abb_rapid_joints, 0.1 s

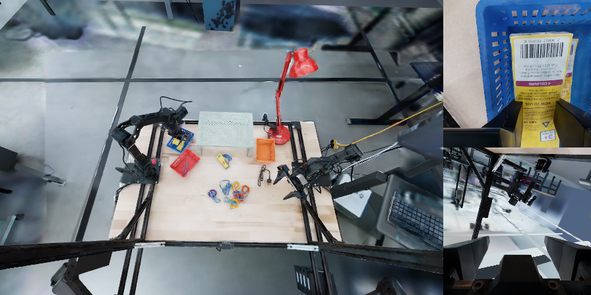R joints 24 5 0 4 -14 -19, -127 -249 198, -59 81 -2, -76 -56 -32, 79. L joints 57 95 56 -51 0 -8, 219 302 57, -1 1 -100, -46 -89 -1, 22. Camera -307 26 1043, 43 0 -90, 1 -100 0
T_ROB_R: MoveAbsJ [23.6,5.4,0.4,4.1,-14.4,-19.2], vmax, fine, tool0;
T_ROB_R: g_MoveTo 79.2;
T_ROB_L: MoveAbsJ [57.0,95.0,55.9,-50.8,-0.1,-7.6], vmax, fine, tool0;
T_ROB_L: g_MoveTo 21.7;

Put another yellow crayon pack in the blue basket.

T_ROB_L: MoveAbsJ [56.9,97.0,53.5,-46.3,-0.1,-7.6], vmax, fine, tool0;
T_ROB_L: g_MoveTo 34.3;
